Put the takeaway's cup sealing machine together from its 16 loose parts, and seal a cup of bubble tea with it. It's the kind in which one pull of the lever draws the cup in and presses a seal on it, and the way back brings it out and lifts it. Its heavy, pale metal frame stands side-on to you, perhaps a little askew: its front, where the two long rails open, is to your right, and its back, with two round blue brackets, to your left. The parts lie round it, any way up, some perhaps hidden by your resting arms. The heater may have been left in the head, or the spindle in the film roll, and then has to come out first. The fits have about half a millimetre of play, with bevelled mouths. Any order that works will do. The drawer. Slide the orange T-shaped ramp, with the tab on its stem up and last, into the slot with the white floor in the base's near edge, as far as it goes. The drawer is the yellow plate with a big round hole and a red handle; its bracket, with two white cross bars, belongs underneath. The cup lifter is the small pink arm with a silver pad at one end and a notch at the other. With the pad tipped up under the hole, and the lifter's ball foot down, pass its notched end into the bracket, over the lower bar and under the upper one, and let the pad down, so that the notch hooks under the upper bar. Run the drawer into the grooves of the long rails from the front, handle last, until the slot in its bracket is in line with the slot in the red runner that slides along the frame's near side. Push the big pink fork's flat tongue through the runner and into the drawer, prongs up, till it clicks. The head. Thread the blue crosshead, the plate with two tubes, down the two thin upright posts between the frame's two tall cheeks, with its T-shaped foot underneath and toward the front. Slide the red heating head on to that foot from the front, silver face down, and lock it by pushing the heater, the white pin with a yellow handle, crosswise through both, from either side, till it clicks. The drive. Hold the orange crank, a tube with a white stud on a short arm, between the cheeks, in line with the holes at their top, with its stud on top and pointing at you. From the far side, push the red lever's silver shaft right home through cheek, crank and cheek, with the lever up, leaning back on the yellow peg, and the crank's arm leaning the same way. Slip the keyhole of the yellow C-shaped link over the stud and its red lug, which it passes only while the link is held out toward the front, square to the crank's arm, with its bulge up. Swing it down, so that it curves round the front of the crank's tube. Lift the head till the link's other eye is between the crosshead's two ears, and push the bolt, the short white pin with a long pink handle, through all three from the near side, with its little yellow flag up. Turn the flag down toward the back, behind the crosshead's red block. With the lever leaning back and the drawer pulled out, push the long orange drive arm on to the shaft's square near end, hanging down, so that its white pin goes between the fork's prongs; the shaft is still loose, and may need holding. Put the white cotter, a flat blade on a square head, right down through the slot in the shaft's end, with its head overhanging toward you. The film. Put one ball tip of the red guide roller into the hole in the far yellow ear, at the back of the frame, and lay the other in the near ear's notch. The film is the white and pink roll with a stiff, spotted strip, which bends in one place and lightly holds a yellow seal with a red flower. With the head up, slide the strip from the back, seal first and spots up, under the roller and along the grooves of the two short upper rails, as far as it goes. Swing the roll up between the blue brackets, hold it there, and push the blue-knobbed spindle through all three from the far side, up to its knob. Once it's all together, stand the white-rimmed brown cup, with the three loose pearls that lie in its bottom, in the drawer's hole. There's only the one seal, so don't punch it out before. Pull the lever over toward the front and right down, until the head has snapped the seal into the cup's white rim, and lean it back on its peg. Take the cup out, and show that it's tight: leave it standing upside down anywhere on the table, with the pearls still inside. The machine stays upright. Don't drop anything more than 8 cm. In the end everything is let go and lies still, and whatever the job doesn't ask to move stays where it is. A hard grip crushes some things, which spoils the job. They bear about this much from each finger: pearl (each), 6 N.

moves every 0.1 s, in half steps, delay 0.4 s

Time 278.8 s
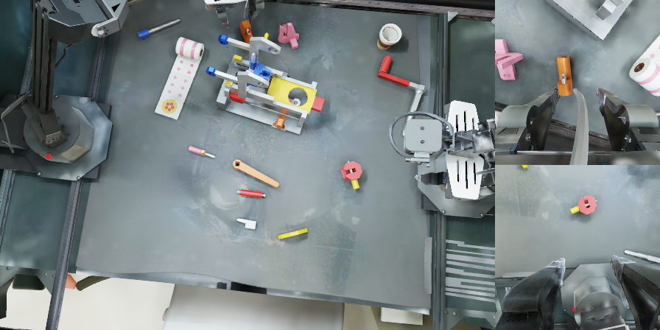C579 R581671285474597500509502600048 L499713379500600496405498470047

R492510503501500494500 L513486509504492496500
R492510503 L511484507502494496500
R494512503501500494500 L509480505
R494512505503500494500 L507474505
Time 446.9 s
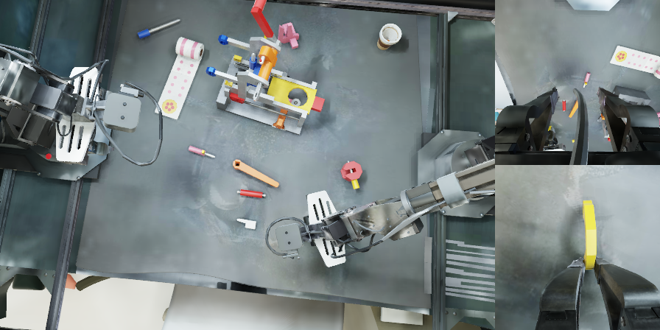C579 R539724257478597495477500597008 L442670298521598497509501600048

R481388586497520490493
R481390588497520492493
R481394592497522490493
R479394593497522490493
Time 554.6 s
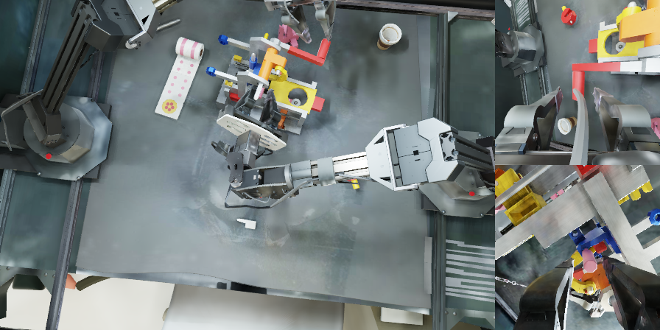C579 R512694332520524595418450530029 L541682351549575455425562523037

L509528491
L509530489501500506500
L511528491501500506500
L509526493
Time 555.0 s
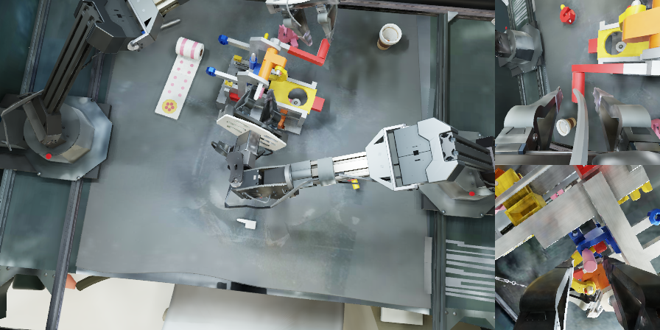C579 R512694332520524595418450530030 L542684350547576456424561523037

L509526489501502506500
L509528489501502506500
L507526487
L505524489
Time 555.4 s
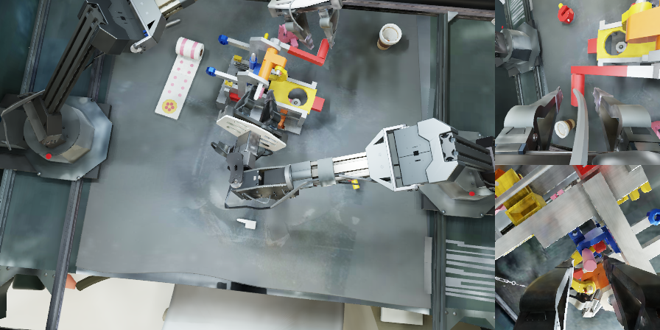C579 R512694331519524595418450529030 L543686349546577456423560523037

L504520496
L504518498
L504518498
L502518496
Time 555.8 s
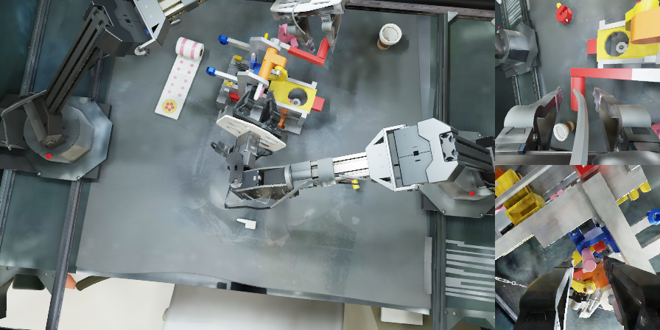C579 R512694331519524595418450529030 L543687348545578456423559524037

L502518496
L502518496
L502518496
L502516496
L502518496
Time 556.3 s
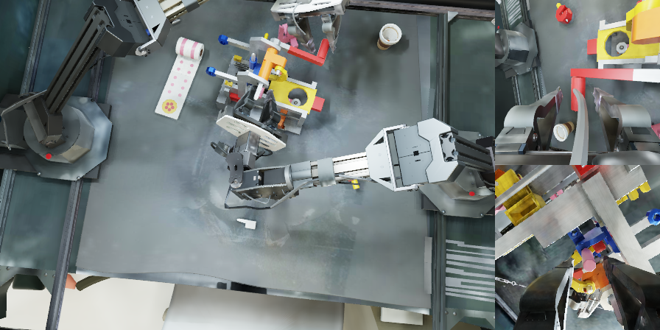C579 R512694331519525595418450529030 L543687348545578456423558524037

L502518496
L502514498
L500506500
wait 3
L500500498500500500463
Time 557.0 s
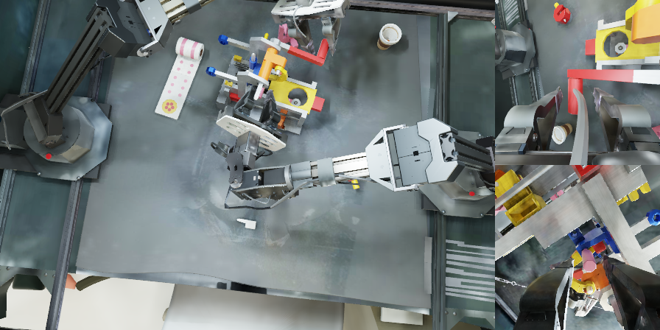C579 R512694331519525595418450529030 L544689348544578456422557524037

L500500498500500500463
L500500498500500500477
L496500502500500502486
L496500502500500502486
L496500500500500502486
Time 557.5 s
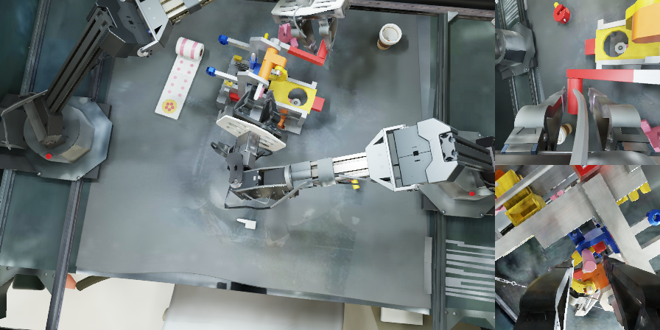C579 R512694331519525595418450529030 L544689348545578456422558524015

L498500500
hold
hold
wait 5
L498486500498500496490
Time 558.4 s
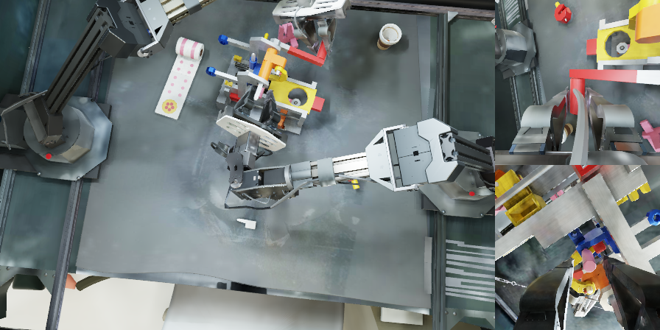C579 R512694331519525595418450529030 L544689348544578456422558524015

L500470500497500492490
L500458498497500488490
L498446500497500486490
L496432502496498482490
L492428503496498482490
L488426503496498482490
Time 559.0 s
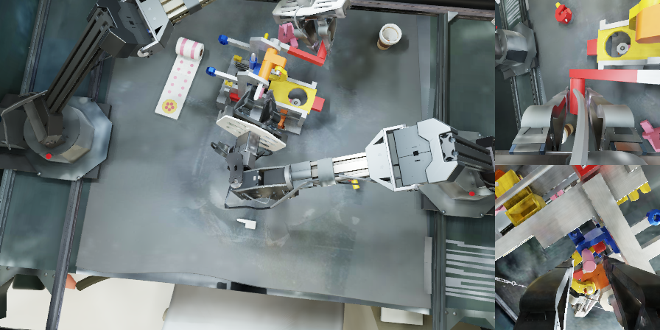C579 R512694331519524595418450529030 L544689348545577455423559524015

L484426504496500484490
L479430506496500484490
L475434507496500484490
L471440509497500486490
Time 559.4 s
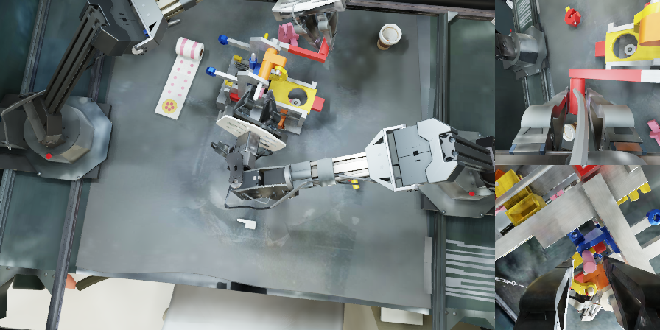C579 R512694331519524595418450529030 L545682347551573454427565522015

L467446511497500486490
L467454509497500488490
L465458510497500488490
L463464512497500488490
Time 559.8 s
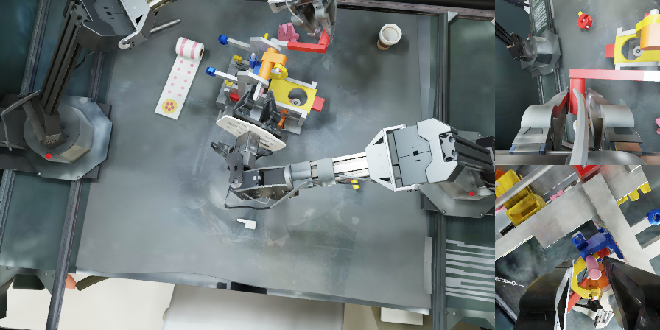C579 R512694331519524595418450529030 L542673348557567452433571520015

L461468514497500488490
L461472512497500488490
L459476514497500488490
L459480514497498490490
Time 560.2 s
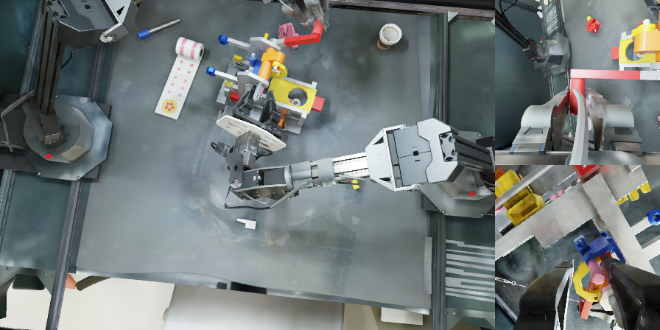C579 R512694331519524595418450529030 L537666350562561450439577518015

L457484512497500490490
L457486516497498488490
L457490514495498488490
L457494514495498490490
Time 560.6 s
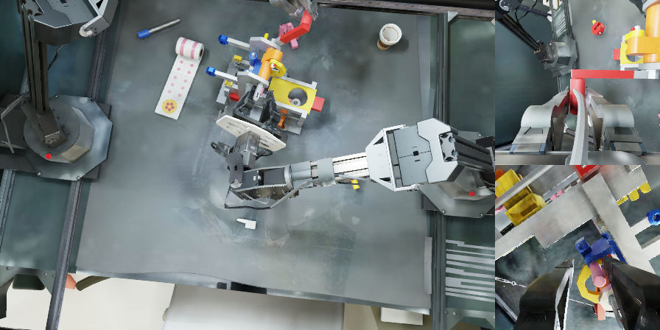C579 R512694331519524595418450529030 L531662352566555449444581517015

L457496512495500490490
L457500514495498488490
L457502516495498488490
L471504509497498494490
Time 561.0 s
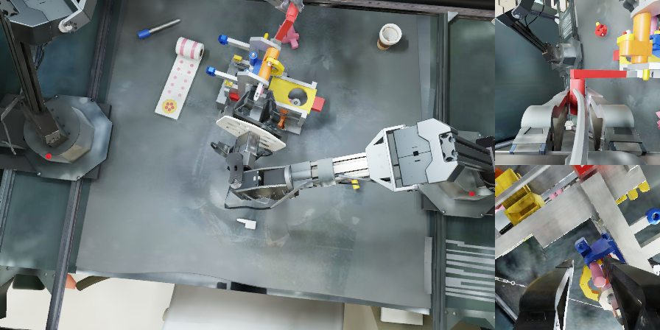C579 R512694331519524595418450529030 L525659354570550448450585515014

L475504509497498494490
L475506509497498492490
L475506509497500492490
L482504506
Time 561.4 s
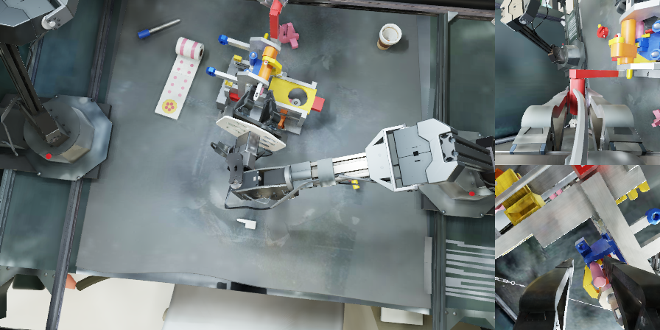C579 R512694331519524595418450529030 L518659356572544447455588513014

L484506506
L484506506498498496490
L484506506497498494490
L484506504497498494490
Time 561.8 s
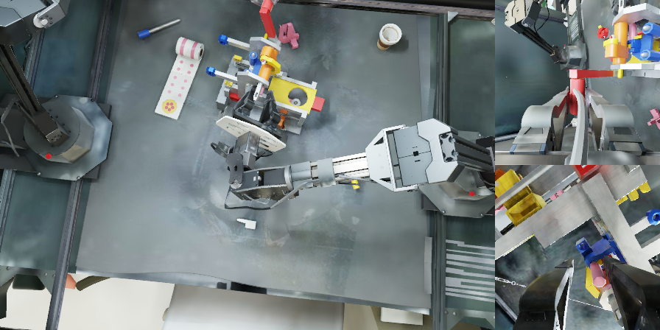C579 R512694331519524595418450529030 L515660358574541446458590512014

L482506504497498494490
L488504503
L494500501
L494502501
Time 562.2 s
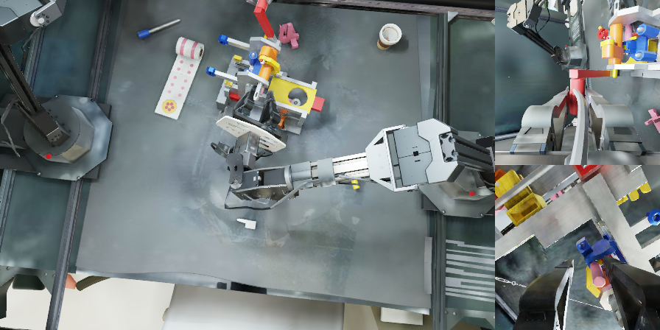C579 R512694331519525595418450529030 L512661358575539446460591511014

L496502500
L494502501
L494500501
L494502501
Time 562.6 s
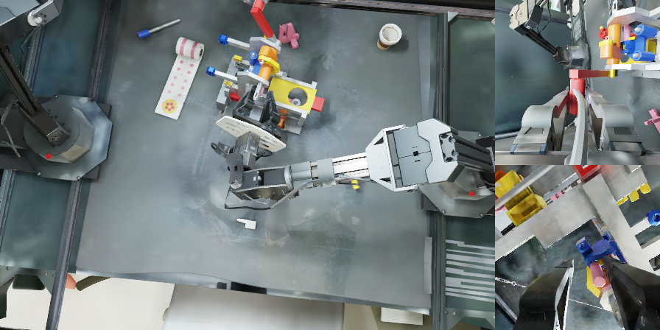C579 R512694331519525595418450529030 L512661359575537446462592510014

L494502501
L494500501
L494502501
L494500501
L496502500
L496500498
L496500498500500500526
L496500500500500500526
L496500500500500500520
L498496502
L498496504
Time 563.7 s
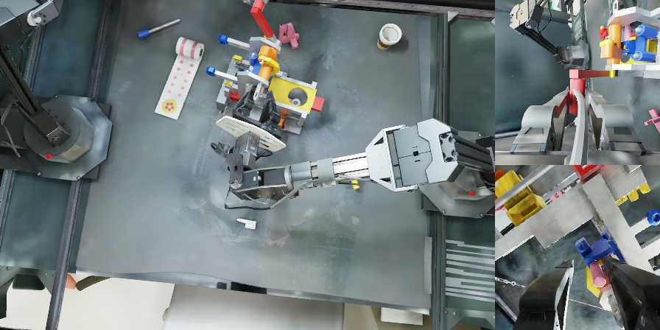C579 R512694331519525595418450529030 L511662359575537446462592510018

L500496502
L500496504
L500496502
L500496504
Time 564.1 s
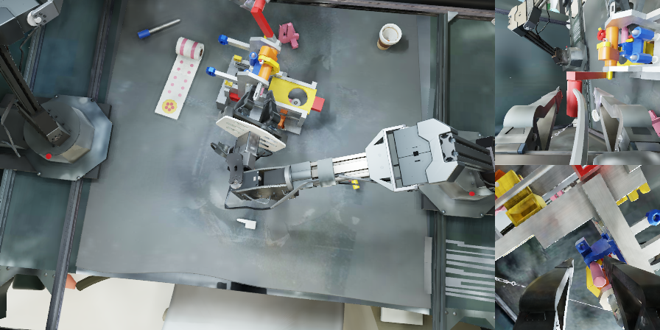C579 R512694331519525595418450529030 L511662358575538445461592510038

L500496504
L500494504
L500498504
L500496502
L498496504
L498494502
L500496502
L500494502
L498494502
L500494502
L500494504
L500494504
L498494502
L500494504
L500496504
L500496504
L500496502
L500496504
L500496502
L498494502
L500496502
L498494502
L498494502
R496498484 L489488509
R495494470 L478486518
R492490461 L469480527
R489492453 L465478530
R489494449 L454482503506500499510
R487494447 L443490474510502499510
R490496457 L450496465510504499506
R488498445498498498528 L454502460512508501500
